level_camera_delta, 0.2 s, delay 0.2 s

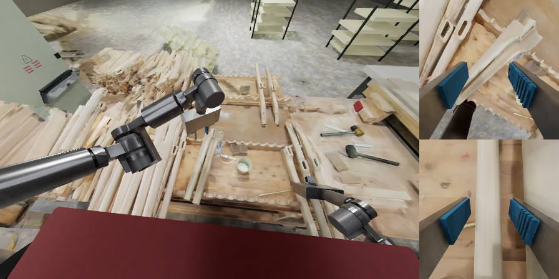R 446 684 210, 4 86 50, 100 1 -9, 49. L -41 494 385, -6 99 13, 87 -1 49, 52. Base. Head 6 54. Camera 736, 0 81 58, 100 0 0

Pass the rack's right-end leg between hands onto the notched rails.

R498512499500500500457 L500500500500500500499 B500500500 E500500
